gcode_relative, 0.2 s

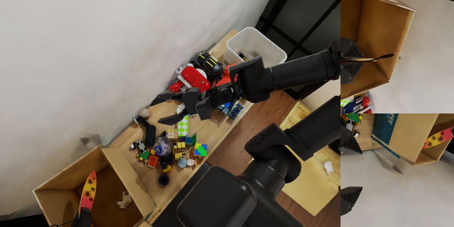R 382 -129 304, 57 68 -46, 78 -27 57, 62. L 314 256 319, 66 -55 -51, -27 -81 53, 7. Camera 168 32 966, 25 -27 -93, -74 -67 0

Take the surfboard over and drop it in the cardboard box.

T1 G91 G1 X0.0 Y0.0 Z0.0 A0.0 B0.0 C0.0 S62.2
T2 G91 G1 X2.0 Y-0.7 Z-24.6 A6.0 B1.0 C-1.3 S0.0
